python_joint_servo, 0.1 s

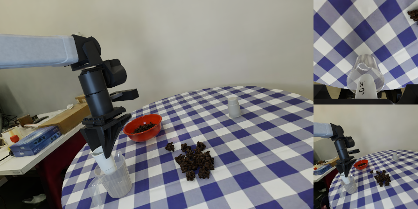R joints -2 130 118 -84 0 0, 373 -16 130, -10 0 -100, -4 -100 0, 42. Camera 140 -404 339, 76 57 -31, 49 -82 -30
arm.servo_j([-0.042, 2.268, 2.053, -1.458, 0.004, 0.002])
arm.gripper.move(0.042)

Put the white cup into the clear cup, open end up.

arm.servo_j([-0.039, 2.293, 1.935, -1.329, 0.003, 0.005])
arm.gripper.move(0.037)
